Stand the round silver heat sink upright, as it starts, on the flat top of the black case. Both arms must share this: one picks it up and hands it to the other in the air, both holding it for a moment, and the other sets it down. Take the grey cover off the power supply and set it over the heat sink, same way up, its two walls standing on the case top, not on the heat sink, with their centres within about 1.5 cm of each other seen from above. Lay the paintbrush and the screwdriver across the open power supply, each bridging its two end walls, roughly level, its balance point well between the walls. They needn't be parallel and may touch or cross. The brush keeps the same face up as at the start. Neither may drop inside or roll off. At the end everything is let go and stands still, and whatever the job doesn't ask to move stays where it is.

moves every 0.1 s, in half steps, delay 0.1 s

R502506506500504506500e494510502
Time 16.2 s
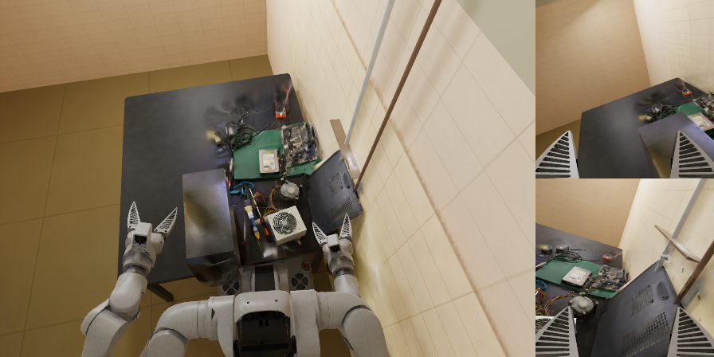C560 R556796378495537593593469517119e575756215 L406741364494536593596528495119e391748219

R508524522503514521500e478538514
R511548543504526541500e454572529
R504562566507534557500e435600550
R485566584508538567500e424610571
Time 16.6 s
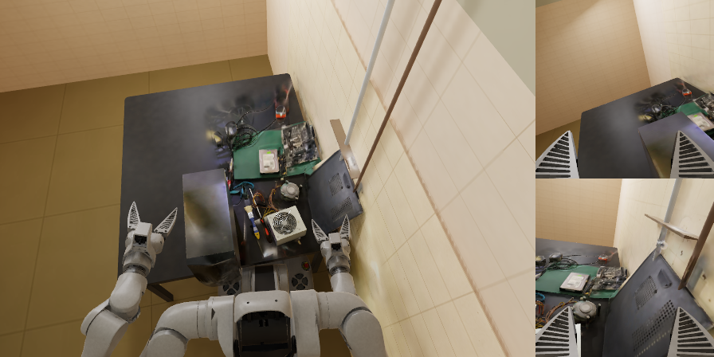C560 R556806384499535594600495503119e568766221 L406741364494536593596528495119e391748219

R460566595506536571500e423608585
R440556596505530567500e428592591
R437540583502520554500e440568581
R455518555500512534500e460542555
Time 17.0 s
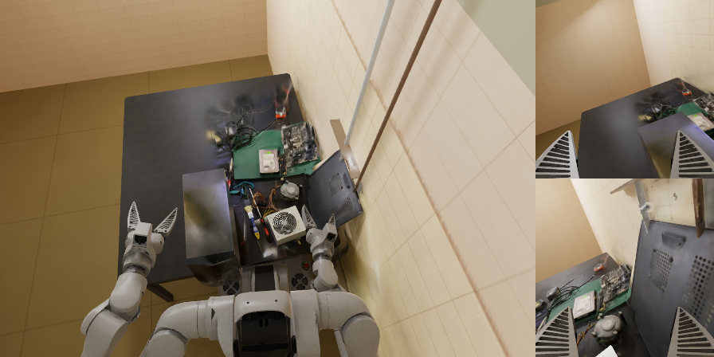C560 R545820400502536593590540483119e556782233 L406741364494536593596528495119e391748219

R481502527502506514500e482518526
R495498510
hold
hold
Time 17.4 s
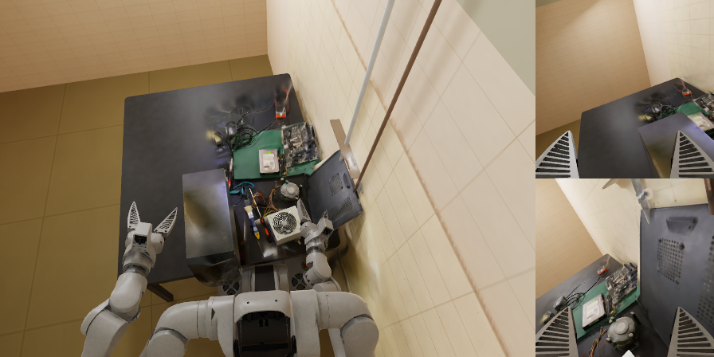C560 R543821403503535594587545481119e552786239 L406741364494536593596528495119e391748219

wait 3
R497512505499500498500e498506510
R491540521492498494500e490520532
R485576544484494487500e479536565
R475604566479490484500e468548598
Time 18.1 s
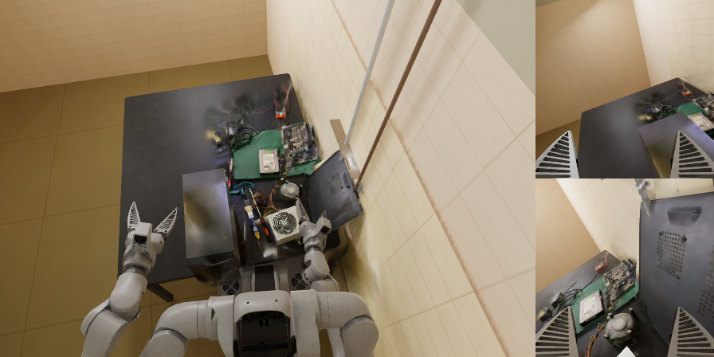C560 R541829407502541591589541480119e550789246 L406741364494536593596528495119e391748219

R468618583473490481500e461550626
R463616592469488479500e456544648
R452602597468486478500e452530662
R449582594468484478500e451512666
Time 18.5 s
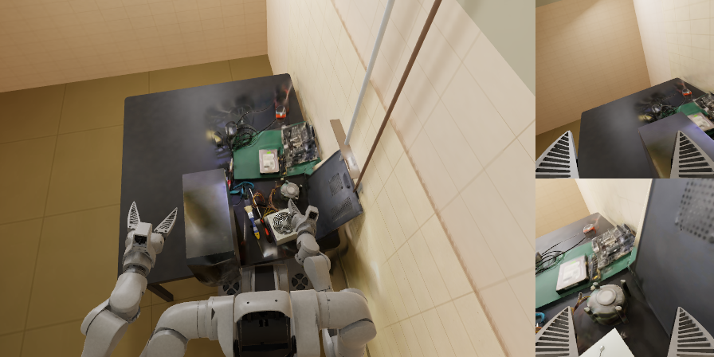C560 R534855422502560580595523480119e542796271 L406741364494536593596528495119e391748219

R450556586469482479500e452496662
R456530575472482479500e458482647
R463510561476484481500e463474626
R472498545481488484500e473472594
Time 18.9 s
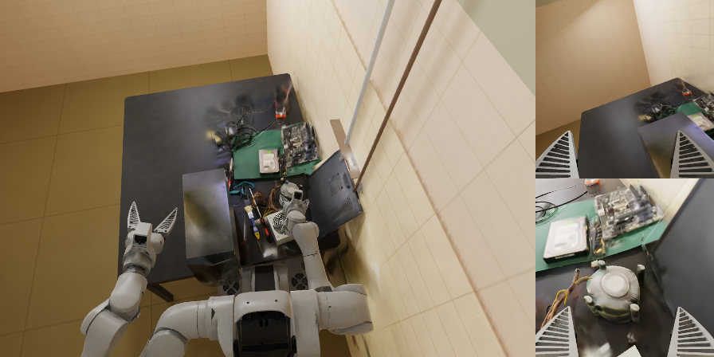C560 R525864435503575566599506489119e534795297 L406741364494536593596528495119e391748219

R484492527489492491500e483480557
R495494512496496495500e493492522
hold
hold
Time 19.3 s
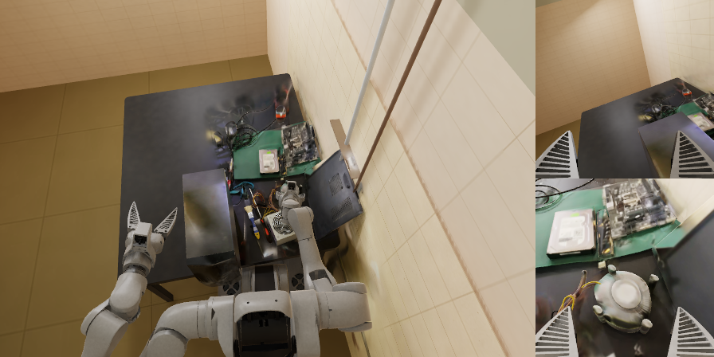C560 R523863439504577563600501492119e532792307 L406741364494536593596528495119e391748219

hold
hold
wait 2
R500524518
R500548537
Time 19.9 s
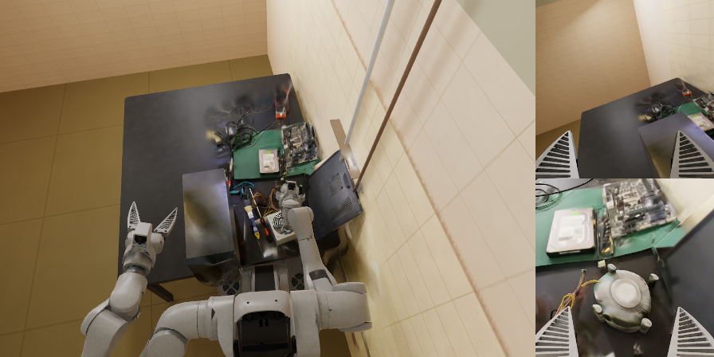C560 R523866440504578562600501492119e532792308 L406741364494536593596528495119e391748219

R504544541
R506532537
R506528534
R505524527
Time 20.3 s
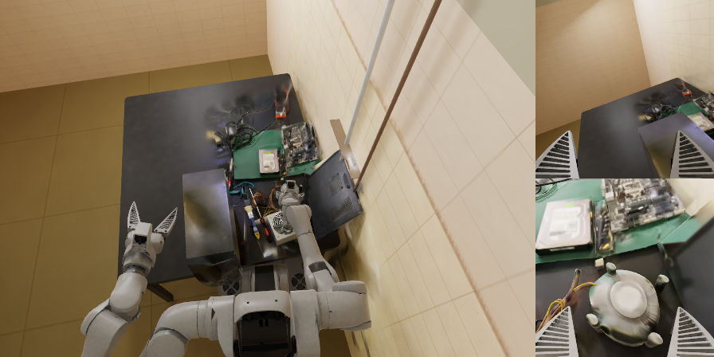C560 R523874446504578562600501492119e532790314 L406741364494536593596528495119e391748219

R504518523
R503512519
R503508516
R503504513
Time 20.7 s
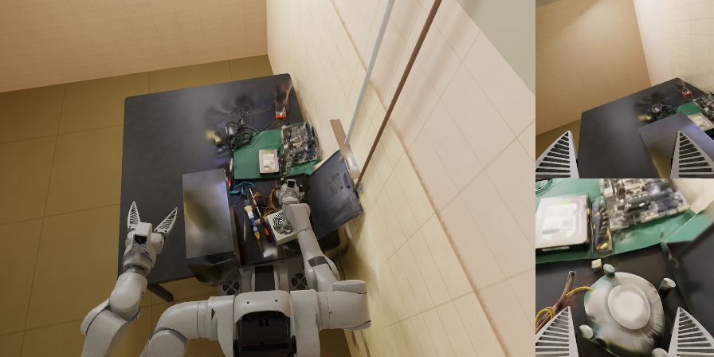C560 R523878449504578562600501492119e532788318 L406741364494536593596528495119e391748219

R502502509
R502500506
R503498503
R503498503503500500492
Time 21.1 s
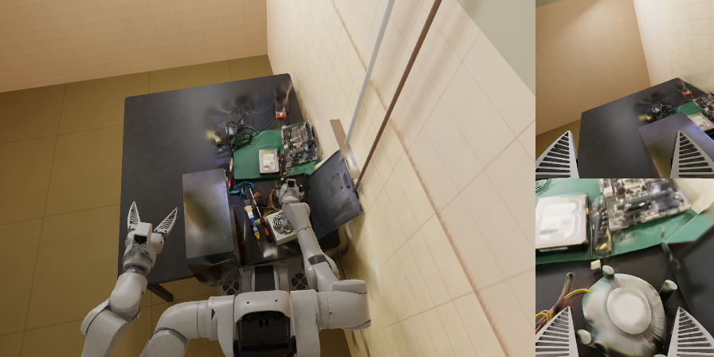C560 R523879450504578562600501492119e532788319 L406741364494536593596528495119e391748219

R503498503503500500492
R501500502500500500484
R500500500500500500484
R500500500500500500484
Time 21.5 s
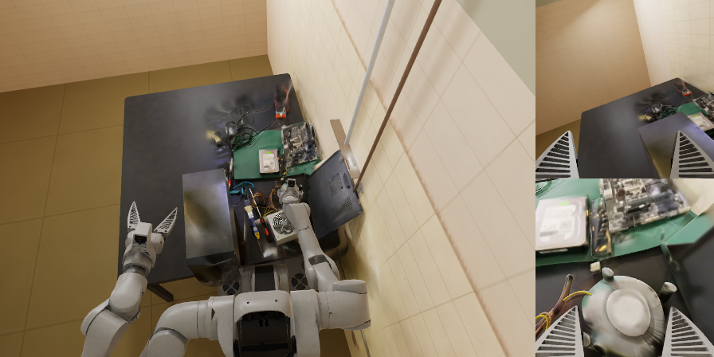C560 R523878451504578563600501492099e532788318 L406741364494536593596528495119e391748219

R502500499500500500484
R502500499500500500492
R500500500500500500492
R500500500500500500492
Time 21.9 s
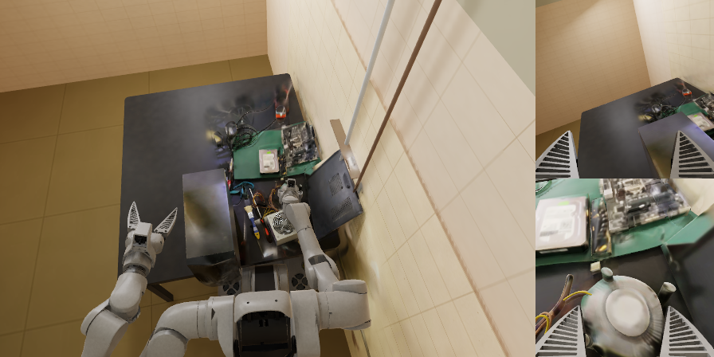C560 R523878451504578563600501492099e532788319 L406741364494536593596528495119e391748219

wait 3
R502488499
R500476500
R497436500
R493404498
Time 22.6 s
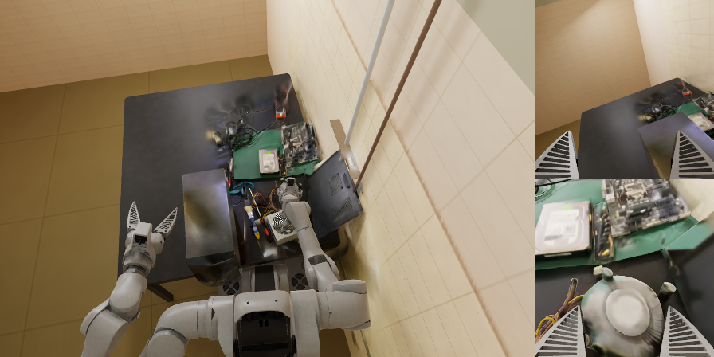C560 R523872451504578563600500493099e532788318 L406741364494536593596528495119e391748219

R492432499
R496478498
R505502496
R505502496
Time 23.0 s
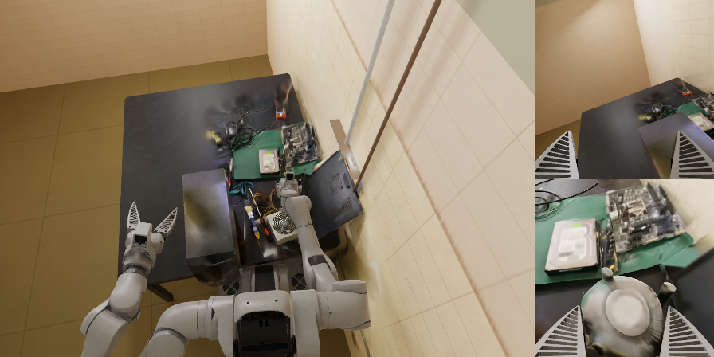C560 R521863451504578563600501493099e531788318 L406741364494536593596528495119e391748219

R503502497
R504502499
R504502499
R504502499
R504502499
R504502499
R504500499
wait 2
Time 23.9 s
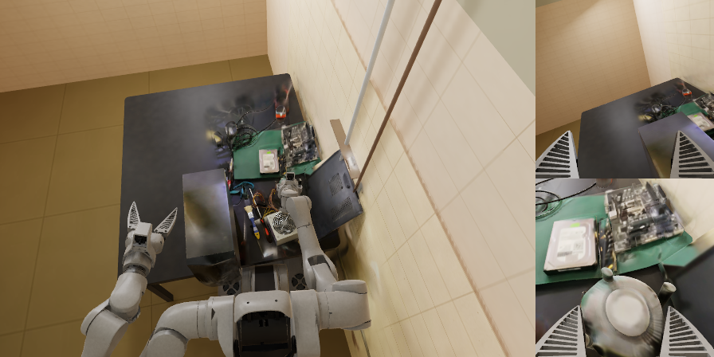C560 R522864451504578563600501493099e532788318 L406741364494536593596528495119e391748219

hold
R487474516507498502490e503502497
R452402557523488509490e514504504
R399306597544472518490e529504509
R349220601559456523490e543504516
R399308558540470513490e529502512
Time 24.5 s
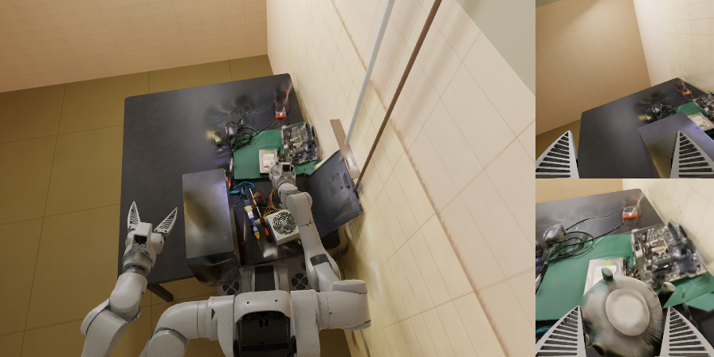C560 R503831465483559579599512512098e535788319 L406741364494536593596528495119e391748219

R379294519540466513490e533500514
R318240475550446515490e544502515
R370300477539460511490e532500512
R391338446532464510490e532500510
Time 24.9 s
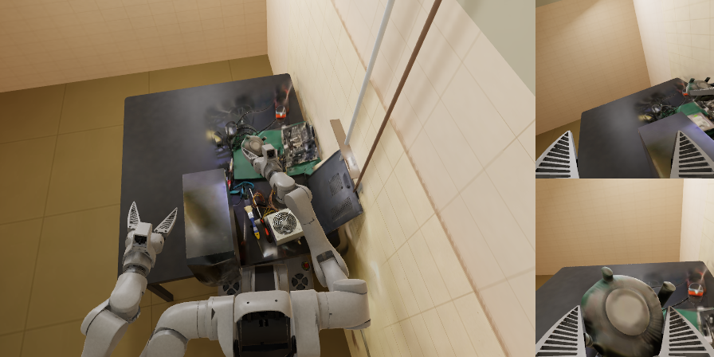C560 R476790464456534584590513542098e542789321 L406741364494536593596528495119e391748219

R369342412531458508490e533500508
R390366418526464506490e526498509
R460442466513486502490e514498504
R488484492506496500490
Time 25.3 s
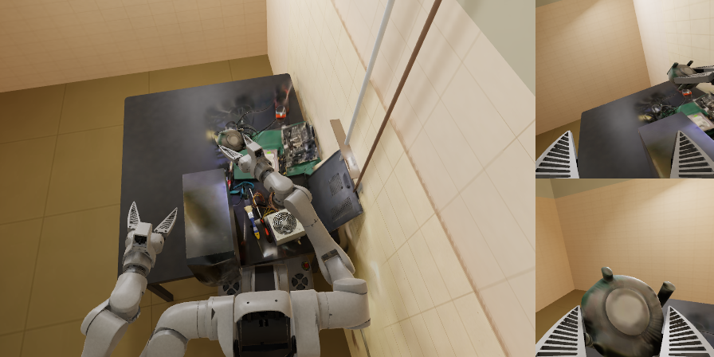C560 R458769451439520577579509561098e546789322 L406741364494536593596528495119e391748219

R492494497
R495496497
R496496498
R496496498
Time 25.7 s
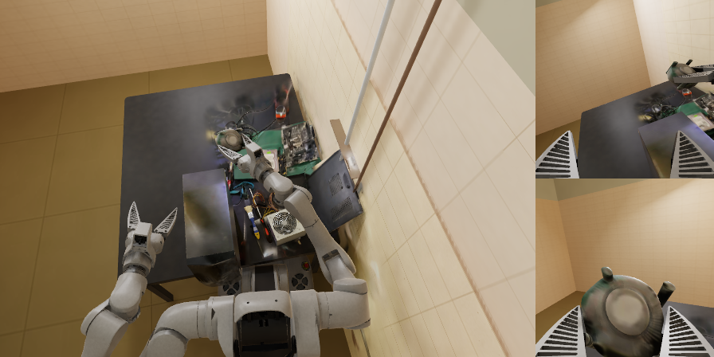C560 R458768451439519577579509561098e547789322 L406741364494536593596528495119e391748219

R495496497
R495496497
R495494497
R495496497
R495496497
R495496497
R496496498
R496498498
R496498498 L505498503500502497500e498500501
R495496497 L519490516502508490500e491498508
R495496497 L536478533506516479500e483496514
R495498497 L546466545508520469500e476494524
R496498498 L553458555510524462500e468492530
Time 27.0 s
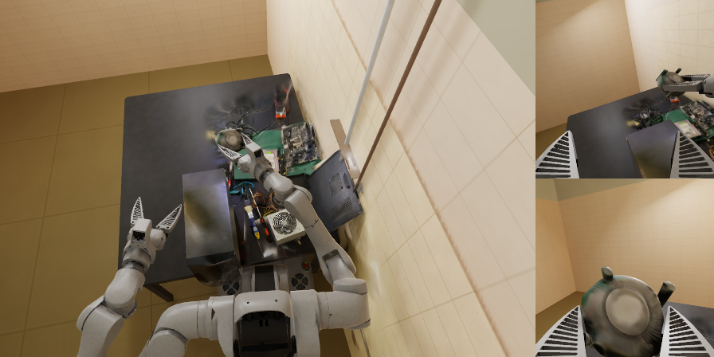C560 R458768451439519577579509561098e547789322 L412739369508534594598515486119e388747222

R494498500 L552452564512528458500e466490537
R493498498 L547456567510530457500e463490543
R495496497 L537466568509530458500e462490548
R495496497 L527484569509528461500e464492550
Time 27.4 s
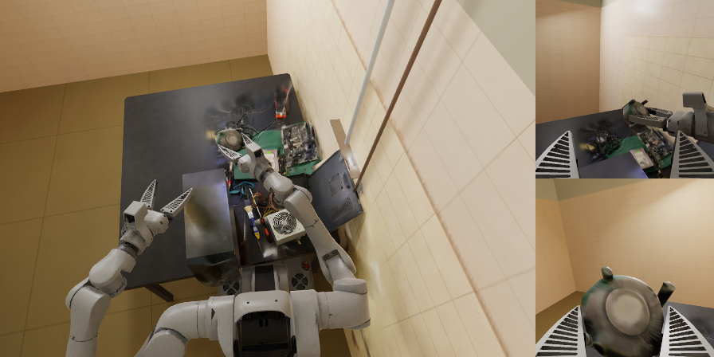C560 R458768451439519577579509561098e547789322 L423732382537521591593487465119e381746230

R495496497 L520506567507526465500e468494551
R496498498 L517530557505524472500e472494550
R496498498 L516552547503524479500e475496548
R496498498 L516572534503522485500e479498547
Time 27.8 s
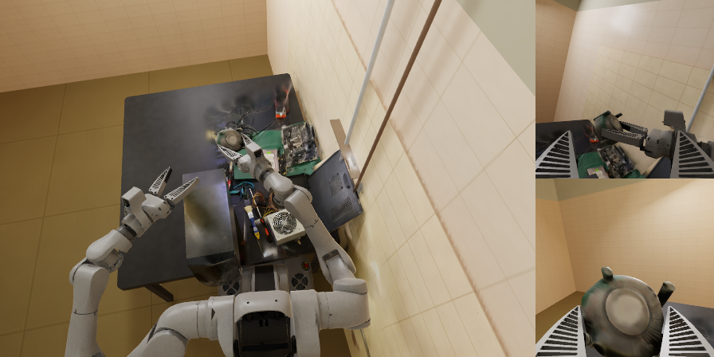C560 R457768451439519577579509561098e547789322 L428739394556509582580469448119e375745240

R496498498 L517584523499520490500e483498541
R496498498 L519588507498518494500e486498536
L519580497499516498500e491500529
L515562493499512498500e494500521
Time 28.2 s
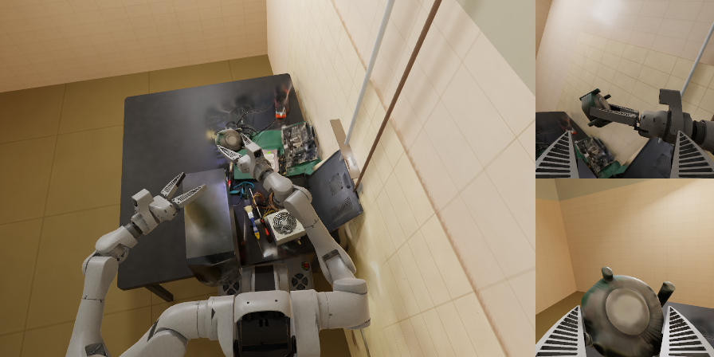C560 R457768451438519576579509561098e547789322 L433757395568507573570465438119e373745247

L507538496500508500500e496500514
L502514499e498498507
hold
hold
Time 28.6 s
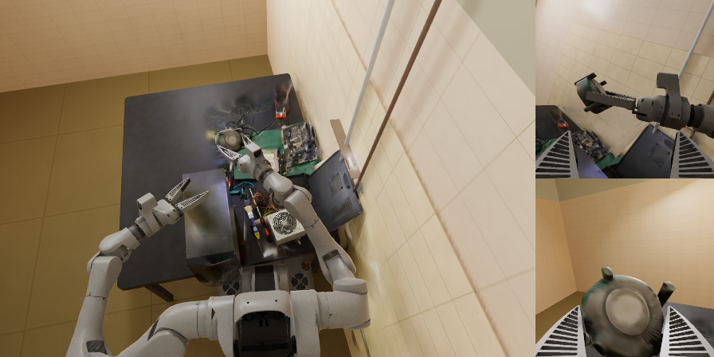C560 R457768451438519576578508561098e547789322 L434762395570507571568464436119e372745249

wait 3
L497500505e500502503
L497502518505498503500e499508514
L500502537511498506500e496514530
L500498555516496510500e495518544
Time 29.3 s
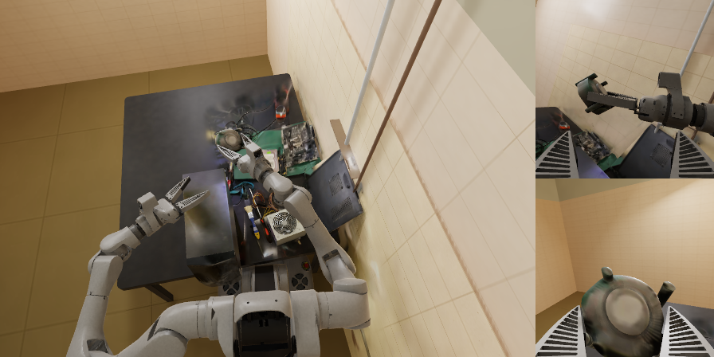C560 R457768451438519576578508561098e547789322 L434763398570506571569468435119e372746253

L500494571521496516500e494520558
L504490581527498519500e495520571
L506482587531498524500e494516579
L510476589533500527500e495510583
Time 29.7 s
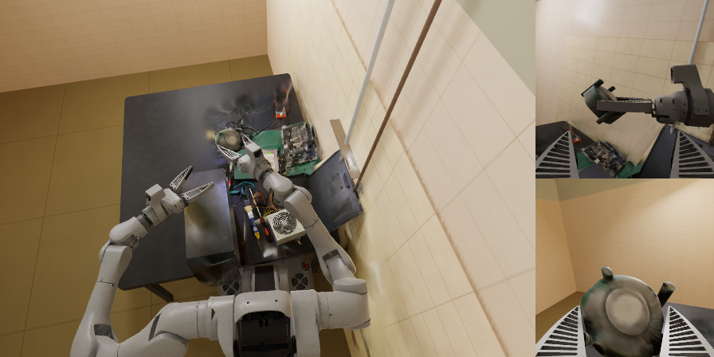C560 R457768451438519576578508561098e547789322 L435766412568504573573488433119e371750265

L518474585536502530500e496502588
L519472581537502534500e496492588
L520468575537504537500e496482585
L519470565538506538500e498476581
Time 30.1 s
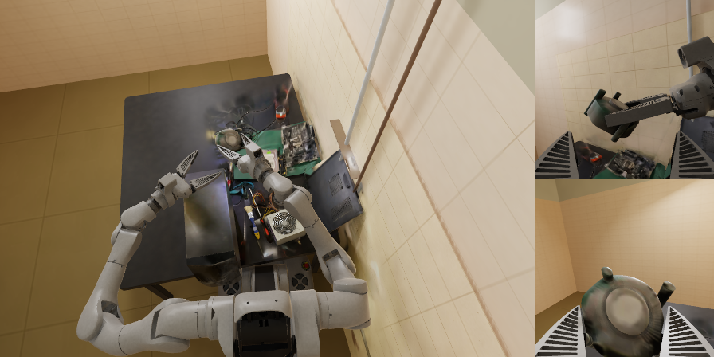C560 R457768451438519576578508561098e547789322 L441766426570505571569520431119e370749281

L514472556537508537500e499472572
L511476546534508537500e498468562
L506478537530508535500e499466551
L502480527526506530500e498468541
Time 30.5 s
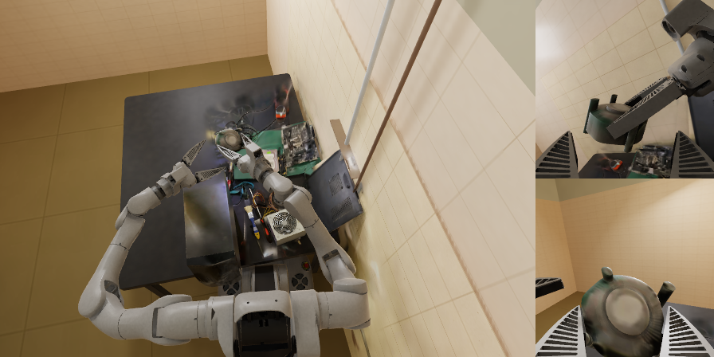C560 R457768451438519576578508561098e547789322 L445767434573509568555551434119e370745293

L497484521519506526500e499472530
L496490514514504520500e500478521
L497490508509502511500e499486514
L498492504e500494506
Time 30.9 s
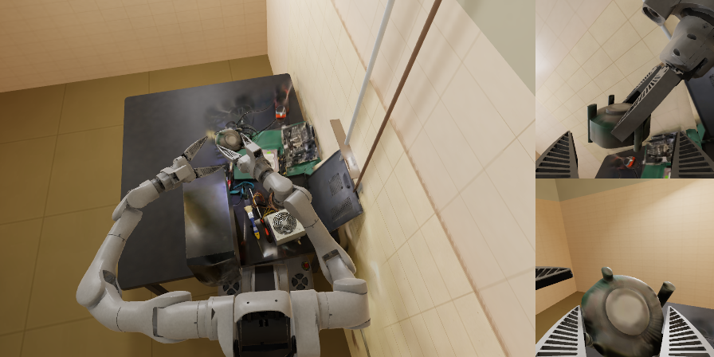C560 R457768451438519576578508561098e547789322 L445766437574512566545564438119e370740298

L498494504
hold
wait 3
L508502509
L517502517
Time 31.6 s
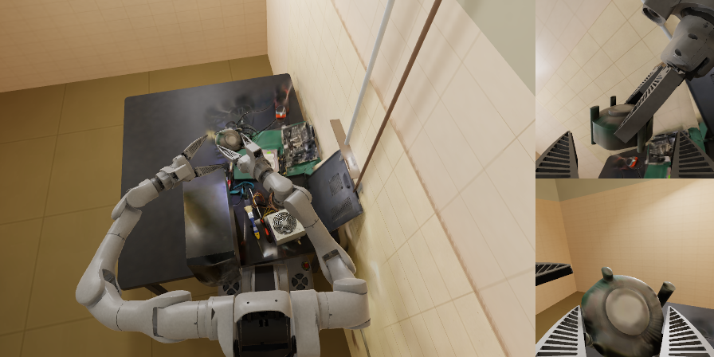C560 R457768451438519576578508561098e547789322 L445766437574512566544565439119e370740300

L521502524
L520500523
L518500521
L517502520
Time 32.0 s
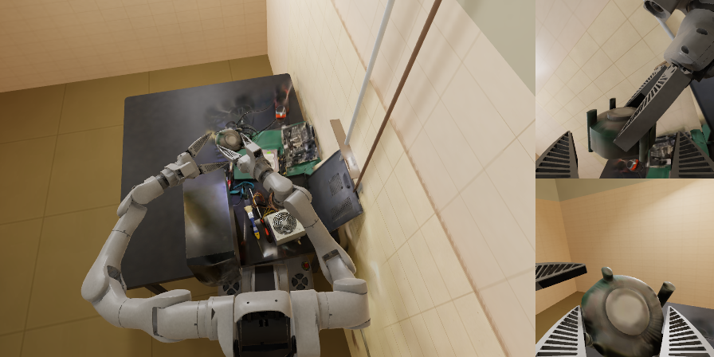C560 R457768451438519576578508561098e547789322 L449766441574512566545565439119e371743303

L516502518
L510502512
L509504511
L510506512
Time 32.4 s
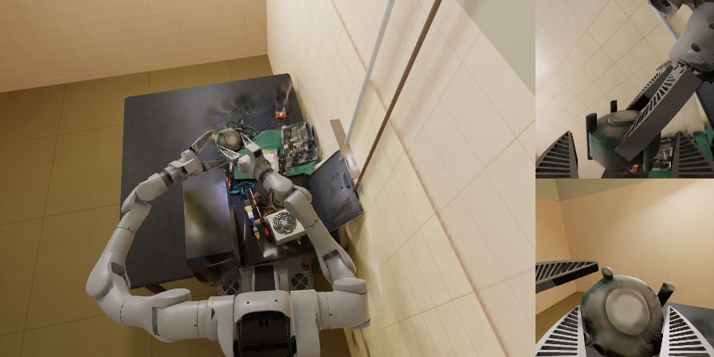C560 R457768451438519576578508561098e547789322 L452766444574511567545565439119e373745305

L512504511
L511504509
L509506508
L508504509
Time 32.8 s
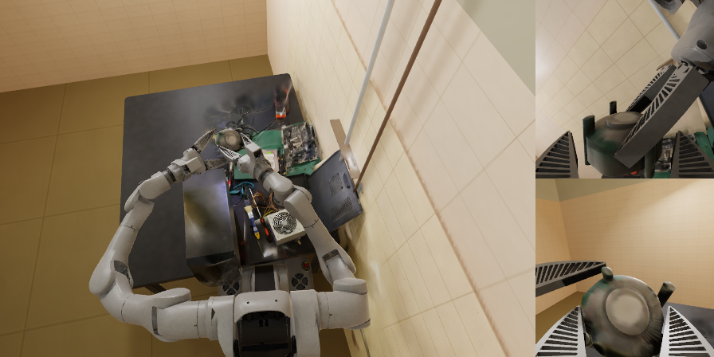C560 R457768451438519576578508561098e547789322 L454766446574512567545565439119e374746307

L507504508
L504504505
L504504505
L504504507
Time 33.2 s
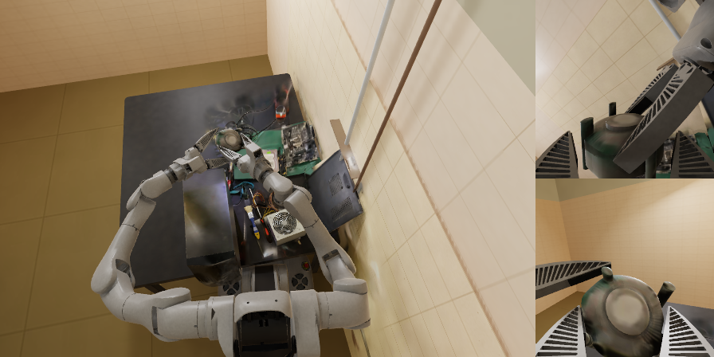C560 R457768451438519576578508561098e547789322 L455766447574511567545565439119e374746308

L505506506
L505506506
L505506506
L507504508
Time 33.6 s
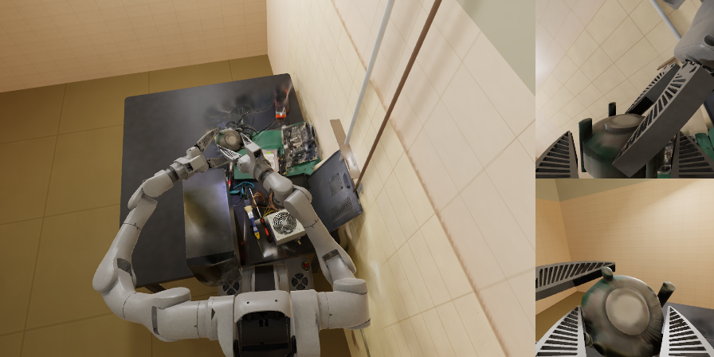C560 R457768451438519576578508561098e547789322 L456767448574511567545565439119e375747309

L504504505
L502504506
L504504507
L505504506
